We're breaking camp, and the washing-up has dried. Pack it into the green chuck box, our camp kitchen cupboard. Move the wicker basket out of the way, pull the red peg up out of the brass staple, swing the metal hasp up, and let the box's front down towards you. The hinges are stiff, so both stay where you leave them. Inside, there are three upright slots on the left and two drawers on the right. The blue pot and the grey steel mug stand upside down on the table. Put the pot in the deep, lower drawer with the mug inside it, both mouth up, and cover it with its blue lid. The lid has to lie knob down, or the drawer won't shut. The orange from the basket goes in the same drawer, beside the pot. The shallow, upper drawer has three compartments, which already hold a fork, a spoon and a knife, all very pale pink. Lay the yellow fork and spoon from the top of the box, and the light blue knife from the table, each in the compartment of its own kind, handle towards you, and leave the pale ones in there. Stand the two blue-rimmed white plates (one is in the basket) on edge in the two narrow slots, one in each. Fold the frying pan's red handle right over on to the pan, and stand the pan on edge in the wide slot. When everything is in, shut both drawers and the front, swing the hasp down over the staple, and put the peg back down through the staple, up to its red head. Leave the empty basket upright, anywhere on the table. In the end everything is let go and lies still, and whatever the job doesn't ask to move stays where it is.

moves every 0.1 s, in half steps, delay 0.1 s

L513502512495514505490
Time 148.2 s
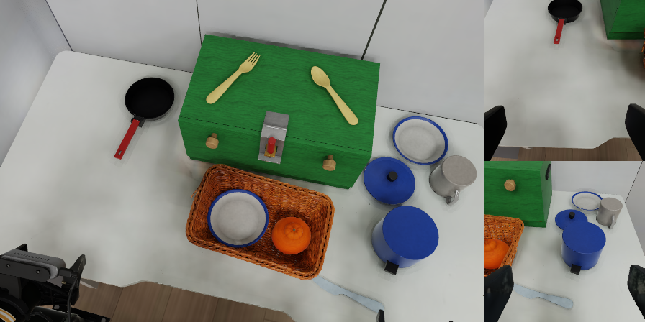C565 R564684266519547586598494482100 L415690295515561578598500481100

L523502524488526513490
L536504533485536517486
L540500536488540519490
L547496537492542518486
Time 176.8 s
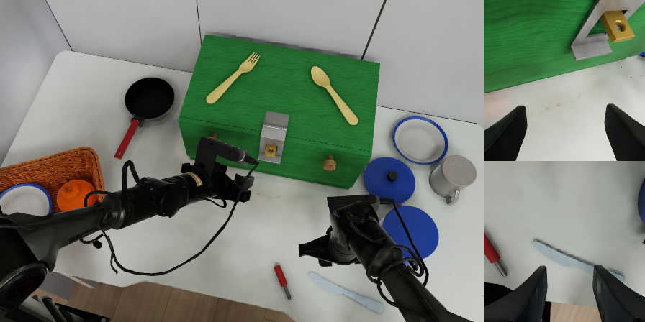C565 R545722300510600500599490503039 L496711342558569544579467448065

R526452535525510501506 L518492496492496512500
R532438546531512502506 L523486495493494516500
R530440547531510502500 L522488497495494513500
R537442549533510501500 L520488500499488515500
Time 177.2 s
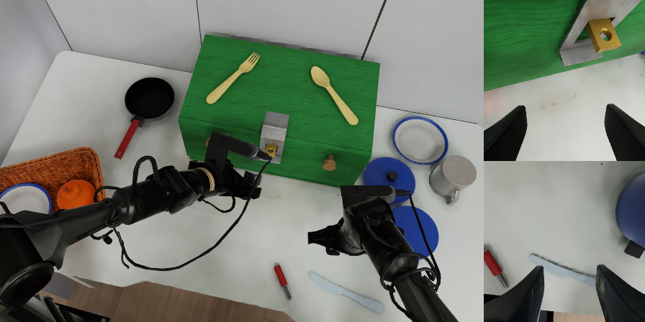C565 R549715305510599511600491496045 L500709342553574542581470450065

R543442556537512502500 L522490499501486516500
R537450551533510501500 L518492500503486514500
R540446555535508501500 L516494501507482515500
R542446555537508500500 L515498501512478516500
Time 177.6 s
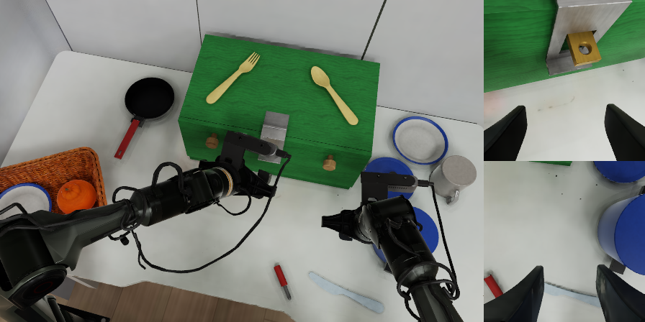C565 R555707312510596525599493488045 L504707342545577546586477454065

R541446551535508501500 L515500501511478514500
R534448546533506499500 L509502504513480512500
R529452539529504500500 L503504505512480510500
R523456534524502499500 L499504504512482508500
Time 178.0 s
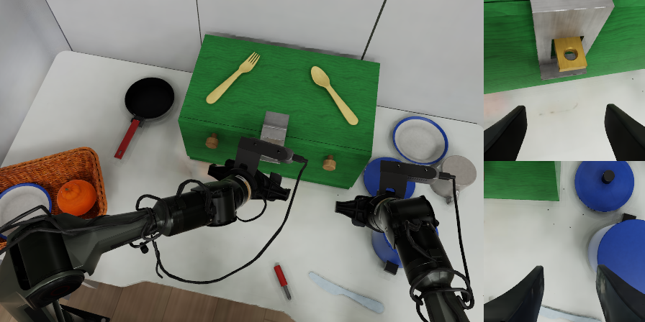C565 R561700319511591539598496482045 L508708342533576556592488462065

R520460528522502499500 L497502505510484508500
R517464523520500500500 L497500505508488507500
R515468521518500500500 L497500505507490505500
R512470520516500501500 L496500503505490505500
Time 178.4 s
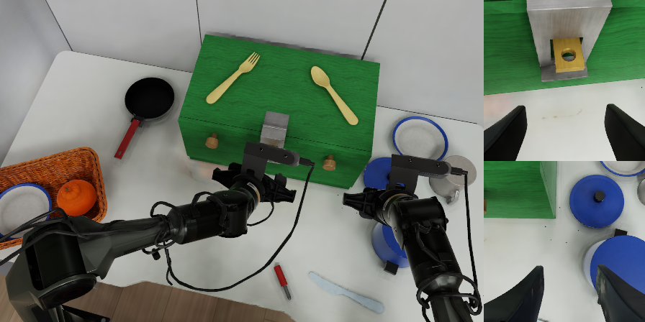C565 R563697322512589545598497481045 L509708342528574561594492467065

R510474518515502501500 L496500503505492505500
R505476515513500501500 L499502504516482507500
R502480512510500500500 L501502506528472508500
R502482510510500500500 L499502504524476505500
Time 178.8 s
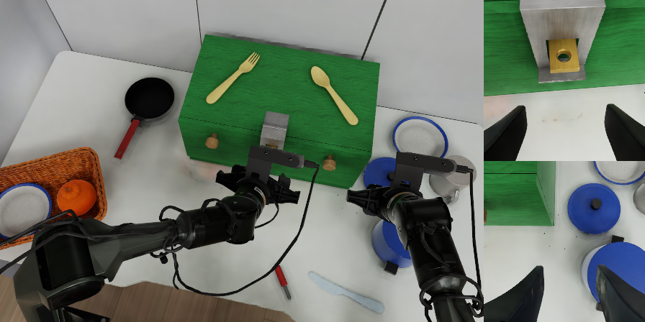C565 R564696323512587547598497480045 L510709342523571566596495471065

R502484510508500500500 L495498505515486503500
R502484510508500500500 L489494506506492501500
R502484510508500500500 L489492506502494502500
R502488508508500500500 L489494504
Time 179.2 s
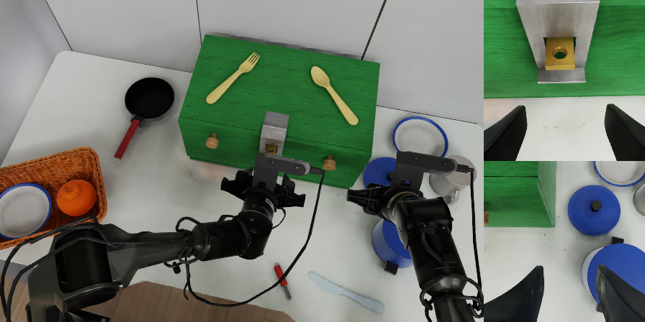C565 R564695323512587549598498480045 L511709342518566573597499477065

R503492505 L491496504
R502496502 L493498504
L495498503
hold
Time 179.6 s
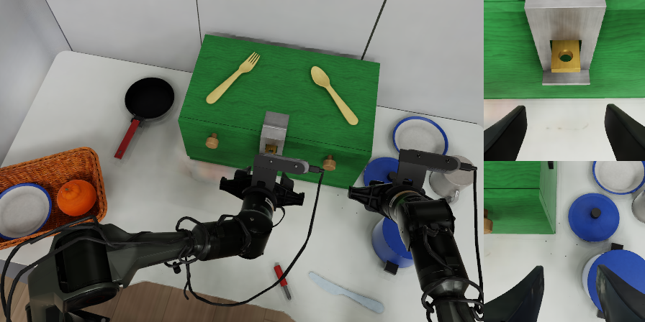C565 R565693324512585552598499480045 L510709342516566574598500479065

hold
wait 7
L503506516506500499500
L507514531512500498500
L508514527512500498500
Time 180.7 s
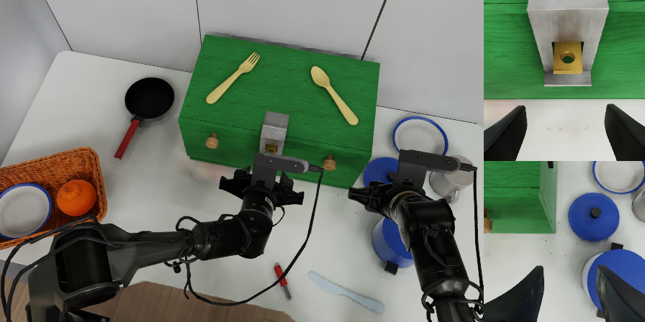C565 R565693324512585551598498480045 L510709343516565574598500479065

L512518528511500496500
L512518526509502496500
L516518525509504496500
L514514518507504496500
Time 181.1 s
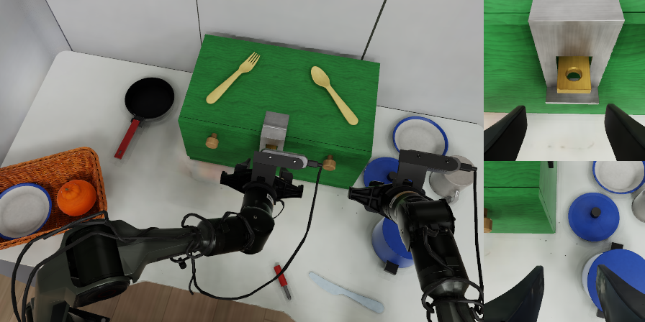C565 R565693324512585551598498480045 L510711348515560578598500481065

L513512514505504497495
L513512514505504497495
L511512514505502497500
L512514516505502497500
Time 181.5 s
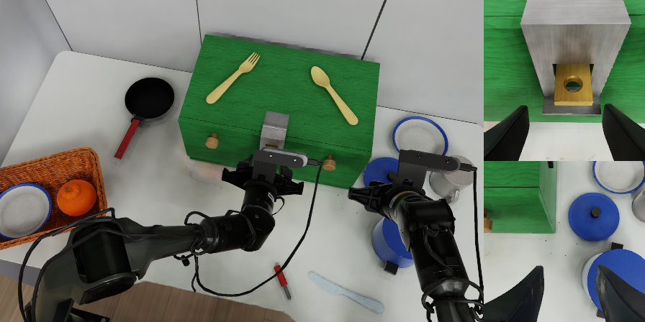C565 R565693324512585551598498480045 L511713351516557581598500481061

L513512516507502496500
L513510514505504497500
L512508508
L509504502
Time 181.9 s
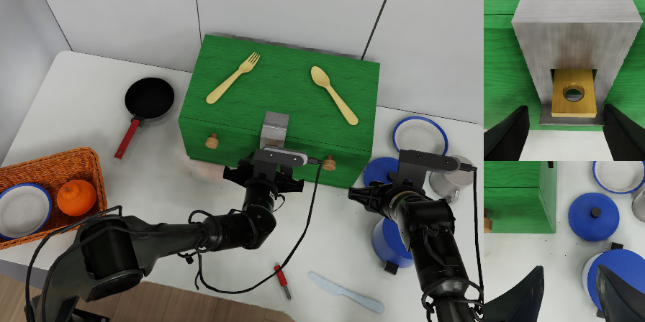C565 R565693324512585551598498480045 L511714353516555582598500481061

L508504500
L508504498
L506504499
L504504499
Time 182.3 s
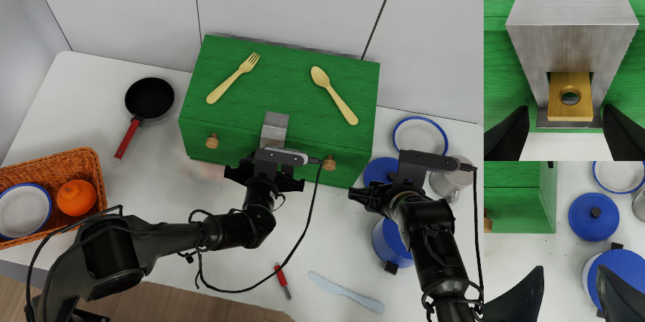C565 R565693324512585551598498480045 L512714354517554582598499480061

L502504500500500500495
L500502500500500502495
L500500500500500500492
L500498500500500500492
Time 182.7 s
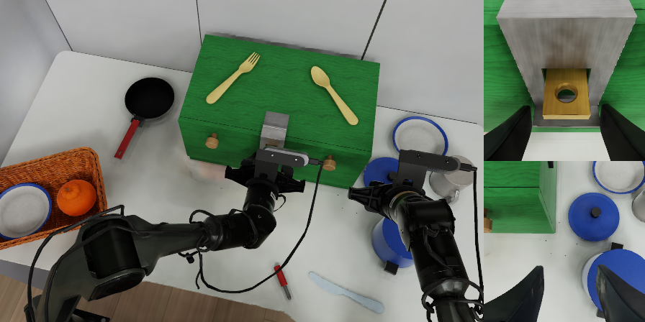C565 R565693324512585551598498480045 L513715354518554582598499479056

L500498500500500500492
L500498500500500500492
L498498500502500500492
L498498500500500500495
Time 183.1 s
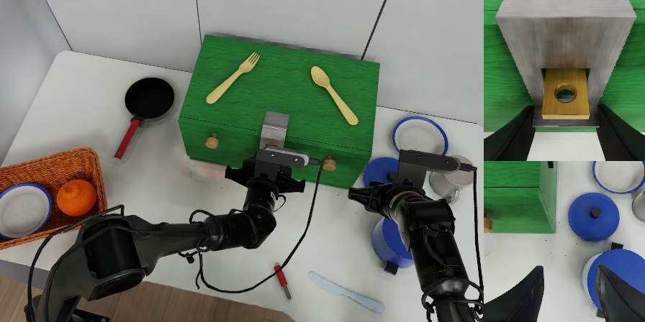C565 R565693324512585551598498480045 L513715354518555582598499479050

L498498500500500500506
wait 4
L497490486496500501500
L492482471490500502500
L492472461486500503500
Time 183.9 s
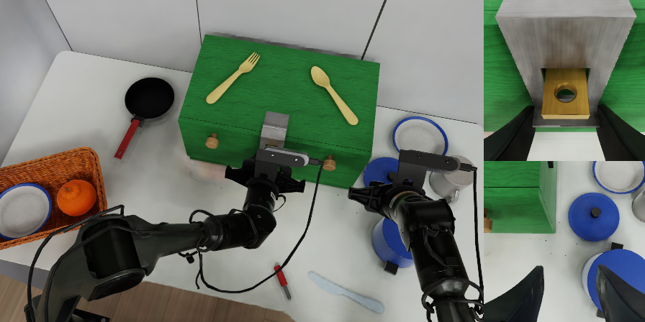C565 R565693324512585551598499480045 L513715353518555581598499479050

L491464455484498503500
L489456457485498505500
L492450461487498505500
L493442469491500504500
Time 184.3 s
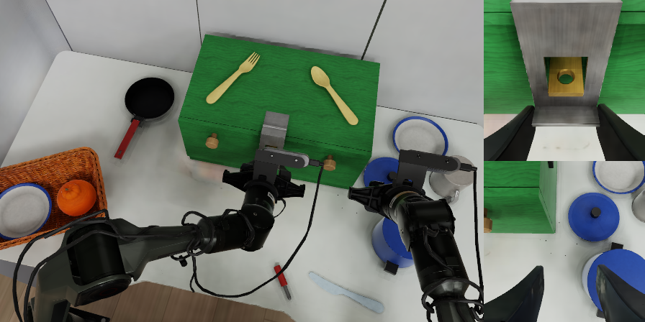C565 R565693324512585551598499480045 L511711347517563576598499479050

L495438475492500502500
L496432480
L497426486
L499422494
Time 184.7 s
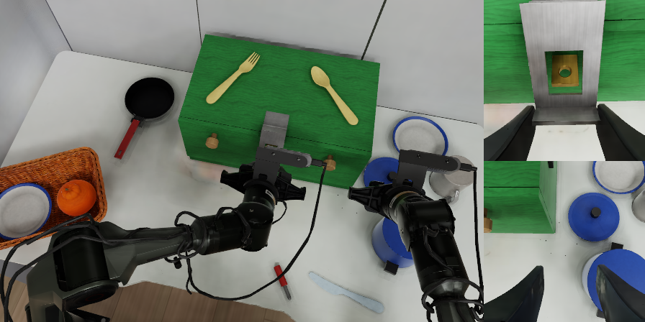C565 R565693324512585551598499480045 L510705343516567572597502477050

L500418502503496493500
L502414510503496493500
L504410518502496491500
L507406525504496491500
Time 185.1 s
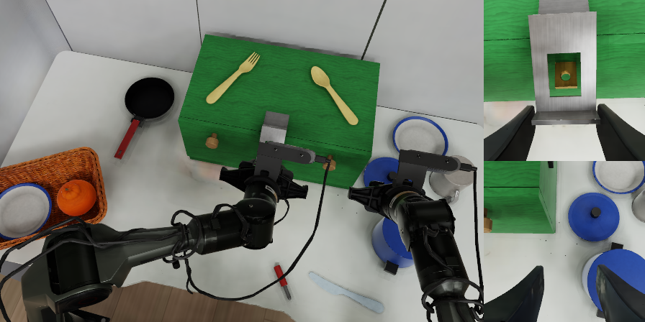C565 R565693324512585551598499480045 L510698342514569571597504478051

L509406533506498491500
L511412541506500491500
L512422547506502491500
L513434552506502491500
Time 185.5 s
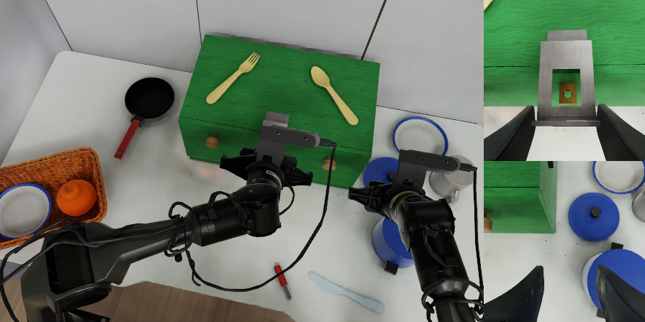C565 R565693324512585551598499480045 L511687344513569571598503479051

L513448552505500493500
L512466549
L511480541
L511488534
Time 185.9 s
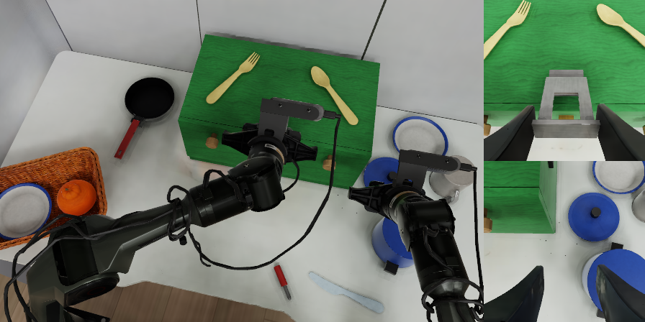C565 R565693324512585551598499480045 L512678352515567573598499480050

L509494525
L509498523
L508500521
L509500523
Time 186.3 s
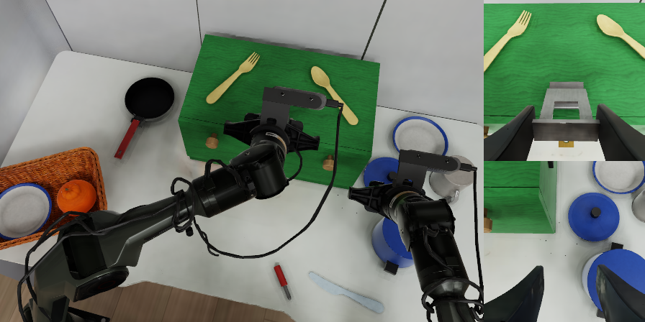C565 R565693324512585551598499480045 L513676355515567573598500480050

L509500523498502500500
L509500523
L508502521
L507504515
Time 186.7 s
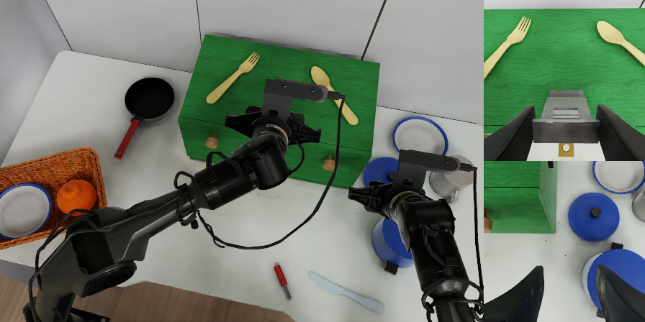C565 R565693324512585551598499480045 L514675358515567572598500480050

L506506509
L505506505
L505506505
L505506505
L505506505
L505506505
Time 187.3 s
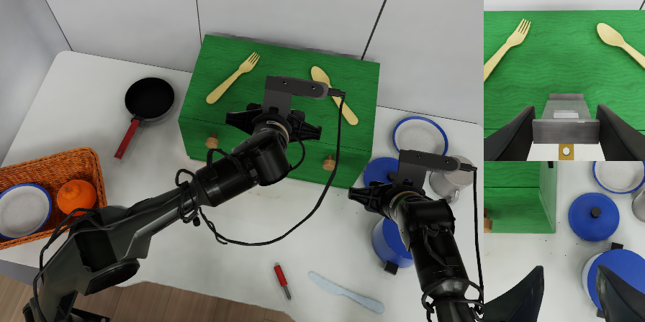C565 R565693324512585551598499480045 L514675359515567572598500480050

L505506503
L504506501
L504506501
L504506501
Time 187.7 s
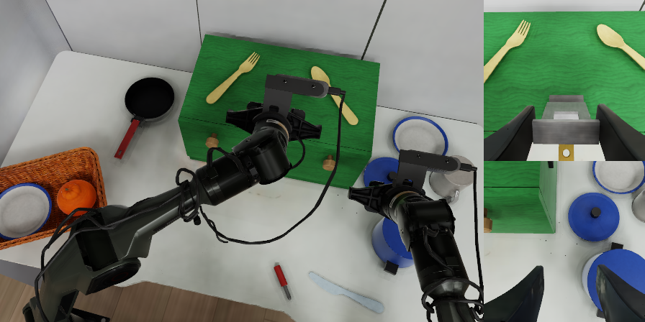C565 R565693324512585551598499480045 L514675360515567572598500479050

L502506500
L504506499
L504506497
L502504498
L502504498
L502504498
L502504498
L502504498
L502504498
L502504498
L502504498
hold
L500504500
hold
R473500516 L500504498498500500516
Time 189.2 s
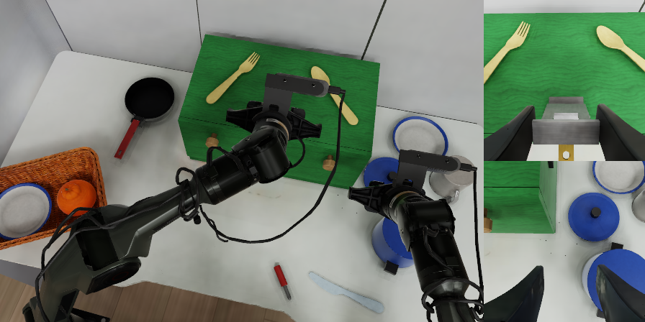C565 R565693324512585551598499480045 L514675360516567572598499479050

R447500530498500502500 L500504498498500500516
R431500539 L498498500500500500510
R427502544 L496480501
R426506544 L494474501
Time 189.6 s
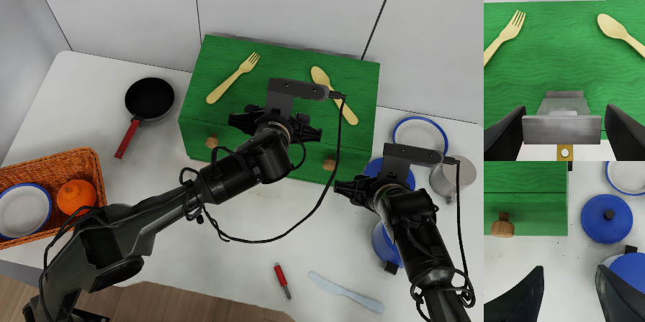C565 R557693328510585551598500480045 L515679360515569570598500479065

R429506541 L494476501
R434518547 L486460482504502497500
R439528550 L478450464504504497500
R459540547 L454458458500510500478
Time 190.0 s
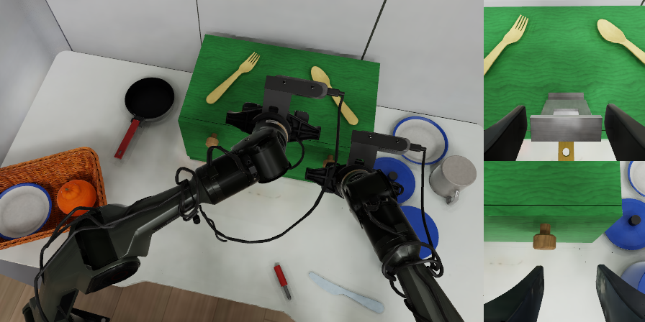C565 R545696335511586551598500480045 L513676359516568571598499479065

R476544544 L436474460495514503478
R489528533 L452490477495512503488
R494520530 L450512488489514504469
R498518529 L440532496485514507470
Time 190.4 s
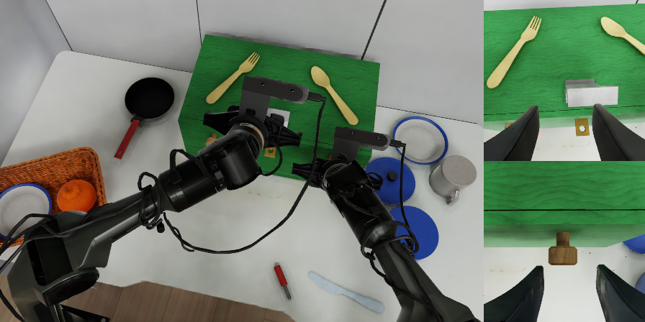C565 R541703339512587549598499479045 L505670354520569569596499473038

R498520531 L432542496484516510483
R499514525 L433550494482518510483
R502506518 L439556490481520508485
R501498514 L445558489481520508500
